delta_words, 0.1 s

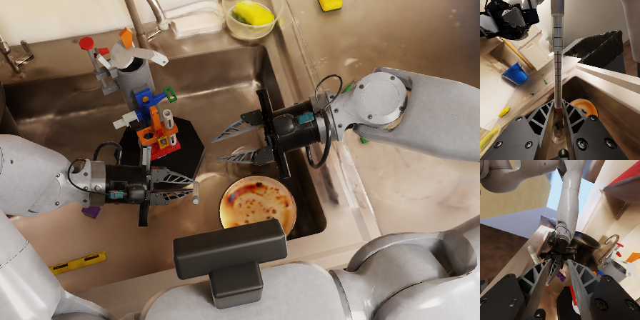R -29 700 361, -96 24 -17, -25 -33 91, 26. L -87 835 356, 94 31 13, -7 55 -83, 11. Camera 1115, 0 90 44, 100 0 0

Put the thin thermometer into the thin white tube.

R right 0 tipaway 0 close 1 L right 7 up 9 away 3 tipnear 3 ccw 3 tipright 2 close 11
